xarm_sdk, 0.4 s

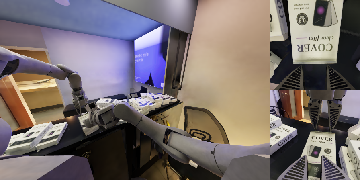R 221 377 99, 50 70 -51, 81 -58 0, 28. L 343 490 86, 20 14 -97, -70 72 -4, 46. Base. Camera -237 24 481, 95 1 -31, 0 -100 -1
right.set_servo_cartesian([220.7, 377.2, 99.3, 179.5, -59.4, 54.7])
right.set_gripper_position(195)
left.set_servo_cartesian([343.1, 489.7, 86.2, -177.9, 13.9, -135.3])
left.set_gripper_position(325)
base.move(0.0, 0.0, 0.0)

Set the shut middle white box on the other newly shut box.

right.set_servo_cartesian([184.4, 308.4, 117.5, 178.2, -63.1, 53.3])
right.set_gripper_position(580)
left.set_servo_cartesian([308.3, 455.1, 108.8, -179.4, 14.8, -135.8])
left.set_gripper_position(727)
base.move(-0.2, 0.0, 0.0)
